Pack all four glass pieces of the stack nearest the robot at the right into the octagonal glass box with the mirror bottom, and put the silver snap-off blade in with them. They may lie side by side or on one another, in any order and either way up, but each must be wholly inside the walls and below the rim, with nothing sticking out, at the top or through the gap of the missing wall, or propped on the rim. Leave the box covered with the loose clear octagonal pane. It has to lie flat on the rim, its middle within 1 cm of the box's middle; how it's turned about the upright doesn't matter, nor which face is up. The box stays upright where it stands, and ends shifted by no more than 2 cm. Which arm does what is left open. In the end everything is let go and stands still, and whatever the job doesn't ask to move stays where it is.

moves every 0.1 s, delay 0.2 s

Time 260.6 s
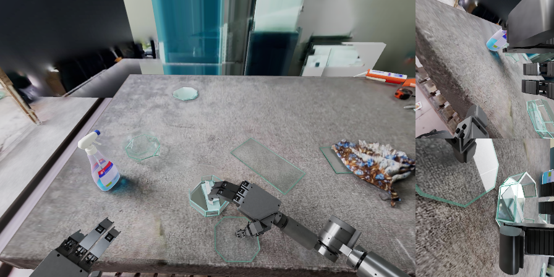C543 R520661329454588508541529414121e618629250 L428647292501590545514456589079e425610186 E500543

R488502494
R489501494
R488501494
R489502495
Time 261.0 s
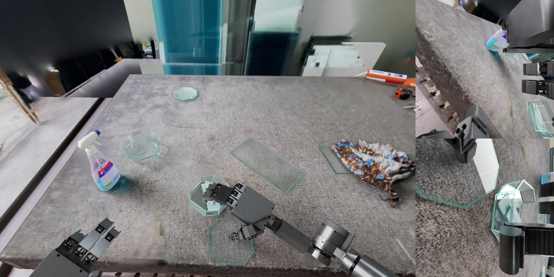C543 R515661326454588508541529414120e614630249 L428647292501590545514456589079e425610186 E500543

R488502495
R487502494
R488502494
R489502494
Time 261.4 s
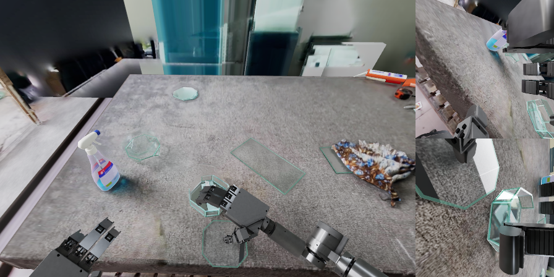C543 R510661324453588508541530414120e611630248 L428647292501590545514456589079e425610186 E500543

R488502494
R488503495
R488503495
R490502495
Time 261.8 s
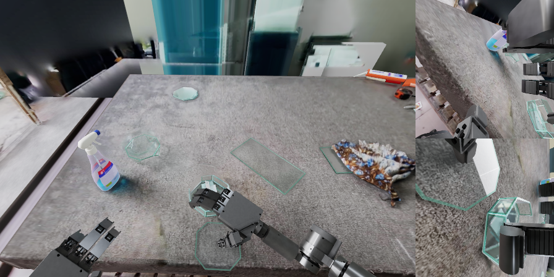C543 R505661322453588508541530414120e608631246 L428647292501590545514456589079e425610186 E500543

R491502495
R492502496
R493502496
R494502497
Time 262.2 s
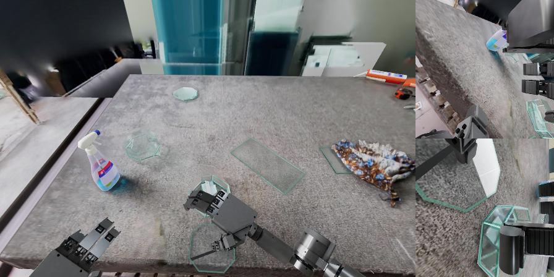C543 R501661320453588508541530414120e604631245 L428647292501590545514456589079e425610186 E500543

R494501497
R494501497
R495502497
R496502498
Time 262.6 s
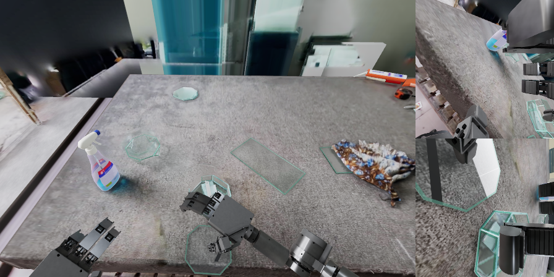C543 R498661318453588508541530414120e602631245 L428647292501590545514456589079e425610186 E500543

R497502498
R497503498
R496503498
R497502499
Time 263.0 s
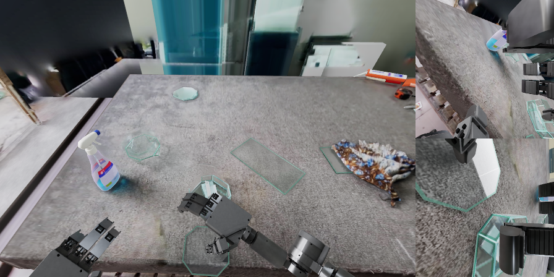C543 R496661318453588508541530414120e601631244 L428647292501590545514456589079e425610186 E500543

R498502499
R498502498
R498502498
R498502499
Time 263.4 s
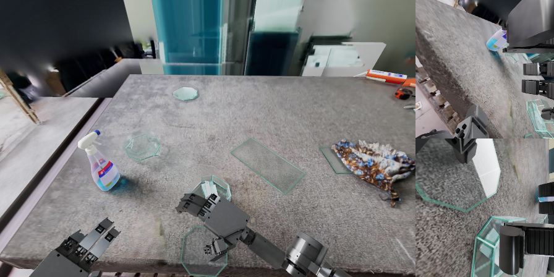C543 R495661317453588508541530414120e600631244 L428647292501590545514456589079e425610186 E500543

R498502499
R498502498
R498502499
R498502499
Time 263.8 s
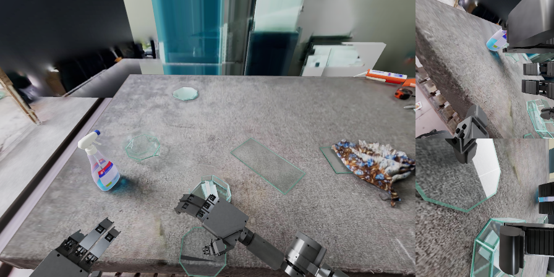C543 R494661317453588508541530414120e599631244 L428647292501590545514456589079e425610186 E500543

R498502499
R498503499
R497502498
R498502499
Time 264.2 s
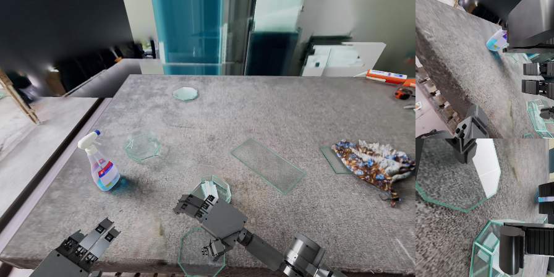C543 R493661316453588508541530414120e599631244 L428647292501590545514456589079e425610186 E500543

R500502499
R500502499
R500503500
R500502500
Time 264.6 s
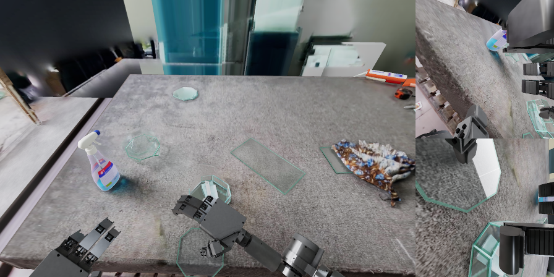C543 R493661316453588508541530414120e598631243 L428647292501590545514456589079e425610186 E500543

R500500500
hold
hold
hold
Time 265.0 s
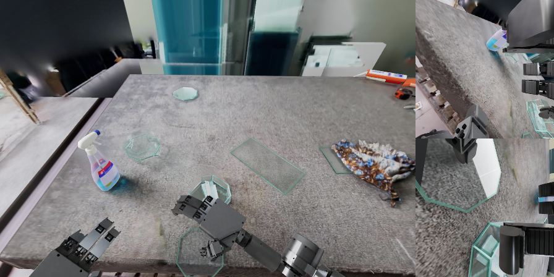C543 R492661316453588508541529414120e598631243 L428647292501590545514456589079e425610186 E500543

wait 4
R500501499
R500501498
R500502498
R500503498
R500502497
R500502497
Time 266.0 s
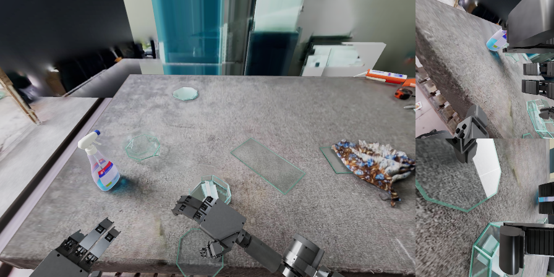C543 R492661315453588508541530414120e598631243 L428647292501590545514456589079e425610186 E500543

R500503498
R500502497
R500502497
R500502499
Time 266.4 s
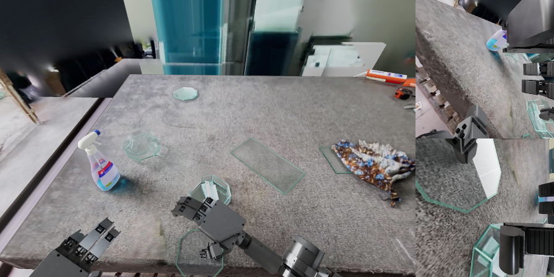C543 R492661314453588508541530414119e598631242 L428647292501590545514456589079e425610186 E500543

R501502500
R501502499
R500502499
R500500500
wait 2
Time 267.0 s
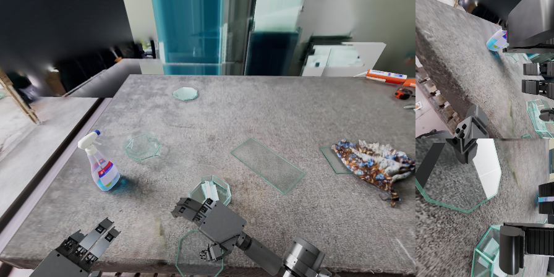C543 R492661314453588508541529414119e599631242 L428647292501590545514456589079e425610186 E500543

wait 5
R500495500
R500489500
R500487500
R500491500
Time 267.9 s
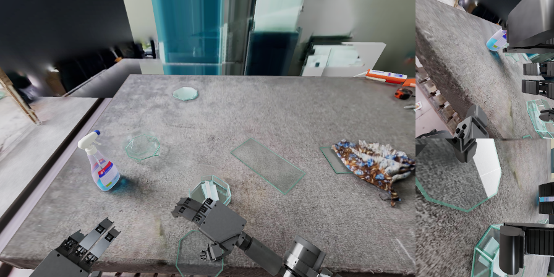C543 R493660314454589508541529414122e599631242 L428647292501590545514456589079e425610186 E500543

R502493504499501501500
R503492508499502500500
R504490509499503500500
R504491508
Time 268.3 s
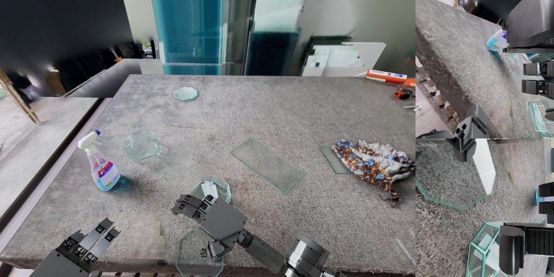C543 R493657314455589508541529413122e601632242 L428647292501590545514456589079e425610186 E500543

R504493509499503500500 L506502499
R504495511499503500500 L512503499501502500500
R504495512498503500500 L514503498501503500500
R504495511498503500500 L513503498500503500500
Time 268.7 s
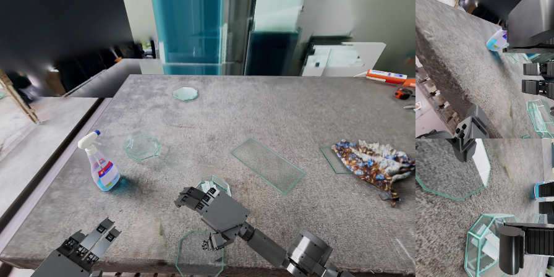C543 R495653318455589509537527411122e602631242 L429647292501589545514456589079e426610186 E500543

R504495511499503500500 L514503498500503500500
R505496511499503500500 L514503498500503500500
R504496509 L511502499
R503496509499503500500 L511502499500502500500
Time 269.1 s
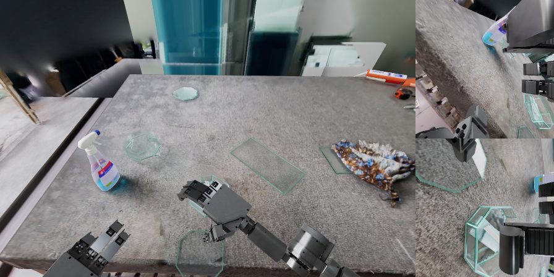C543 R497651324456590509533525409122e602631244 L435648291503589545518455588079e427610187 E500543

R504496511498504500500 L513503498500503500500
R504495512498503501500 L513503498501503500500
R505496511499503500500 L514503498501503500500
R505495511499503500500 L514503498500503500500
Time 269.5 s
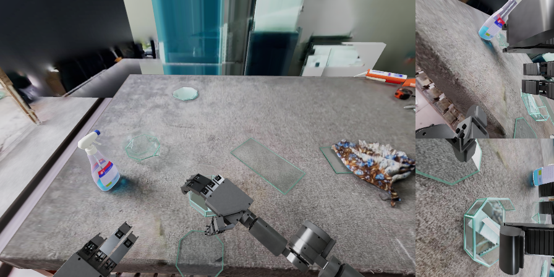C543 R498650327457590509530523407122e601631244 L440649291505589545521455587079e427610187 E500543

R504495511498503500500 L514503498500503500500
R503496510 L511503499
R504497510499503500500 L511503499500502500500
R504497511499503500500 L513503498500503500500
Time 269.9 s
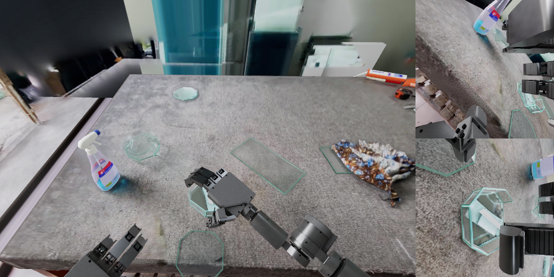C543 R500648332458590509526521406122e601631246 L445650290507589545525455586079e428610187 E500543

R504497511499503500500 L514503498500503500500
R504497512499503500500 L514503498500503500500
R504496512498503501500 L514503499500503499500
R504496512498503501500 L513503499501503499500
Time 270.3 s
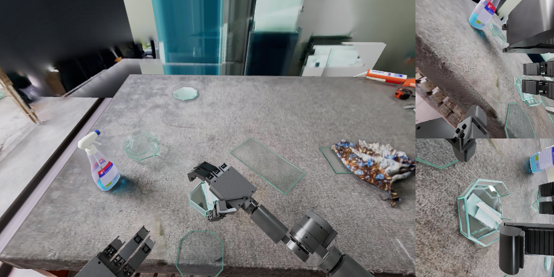C543 R502647337459590510521520404122e600631248 L452651289509589545528455585079e429610188 E500543

R504498509499503500500 L511502499
R503498509 L512502498500502500500
R503499511499502500500 L513503498500503500500
R504499512499503500500 L513503498500503500500
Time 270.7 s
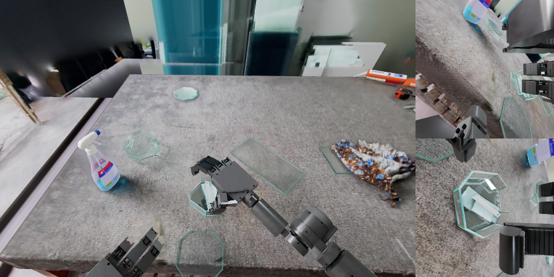C543 R504645341458590509518518403122e598630249 L456652289511588545531454583079e429610189 E500543

R504499512499503500500 L513503498500503500500
R504499512498503500500 L514503498500503500500
R504499512498503500500 L514503499500503500500
R503499510 L511503499
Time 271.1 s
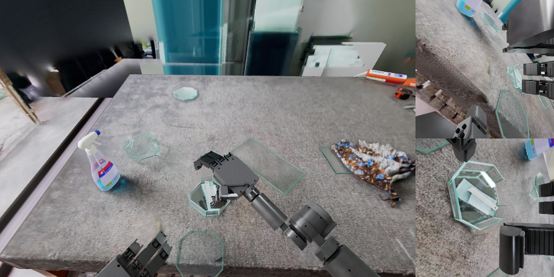C543 R505645346459591510514517402122e597630251 L462653288513589545534454582079e430610190 E500543

R503500510499502500500 L511503499501502500500
R504501512499503500500 L512504498501503500500
R504501513499503501500 L513504498
R503501514499503500500 L513504499501502500500
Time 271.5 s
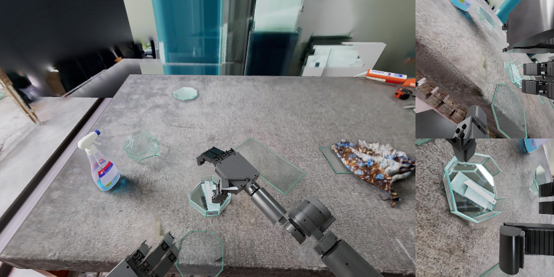C543 R507645351460591510510515402122e596629253 L467654288514588545537453580079e431611191 E500543

R503500514499503500500 L513504498501503500500
R504500513499503500500 L513503498501503500500
R503501508 L508502499
R502501508499502500500 L506503500500501499495
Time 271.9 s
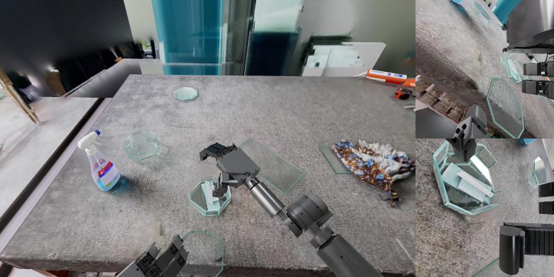C543 R509645357460591510505513401122e593628256 L473656287516588545541452578079e431611192 E500543

R503502511 L507505500501501499500
R503502514499503500500 L509506499502502499500
R504502514499503500500 L509506499
R503501513499503501500 L509505499501501499500
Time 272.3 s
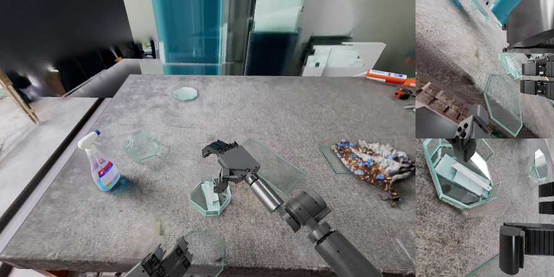C543 R510646361461592510503511401122e591627257 L476657287517587546541451577073e431612194 E500543

R504502513499503500500 L509506499501502499500
R502501508 L505504499
R502501509499502500500 L503504500502500500495
R503502512 L504506500502500500495
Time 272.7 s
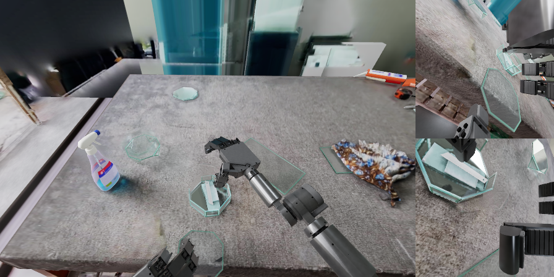C543 R511647366461592510499510401122e588626260 L479659287520586547542449575074e431614196 E500543

R503501513499502500500 L505507500502501499500
R504501513499503500500 L505508500502500499500
R503501512499503500500 L504507499502500499500
R502501511 L504506499502501499500
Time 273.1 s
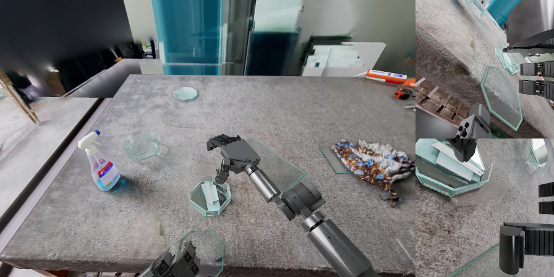C543 R513648372462592510495508400122e586624263 L481662286520584550542447573068e431616199 E500543

R502501510499502500500 L503505500
R503501509 L502505500501500499493
R502501507500502500500 L502505500502500499493
R502501507 L502504500
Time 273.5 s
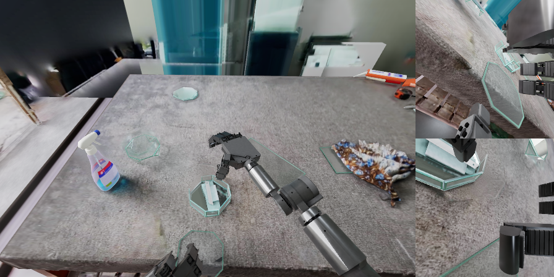C543 R514648376463592509492507401122e583622265 L483664286521583552542445572062e430617201 E500543

R500501506499501501500 L502503500501500499500
R501500506 L502504500
R501500506499501500500 L501504500
R501501505 L501503501501500499500
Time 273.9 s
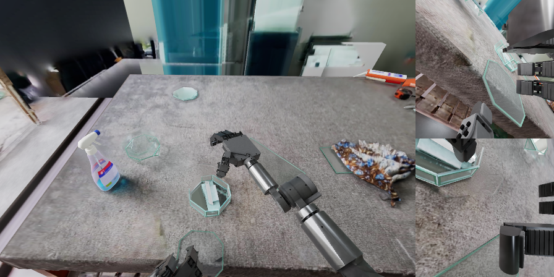C543 R515649379463592509490506401122e581621266 L484666286522582553542443571060e430619204 E500543

R501501504 L501502500
R501500504500501500500 L501502500
R501500504 L501502500
R500500503 L501502500501500500500
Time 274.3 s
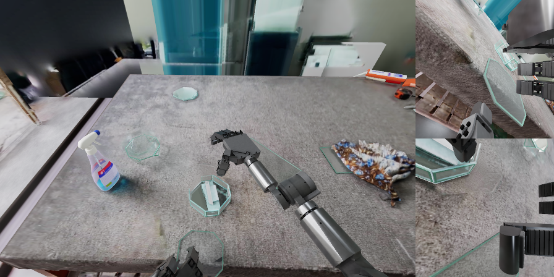C543 R516649380463592509489505401122e581620268 L484667286523581554541442570060e430619205 E500543

R501501503 L500502500
R501501503500501500500 L500502500
R500500502 L501502500
R499500502 L501502500501500499500
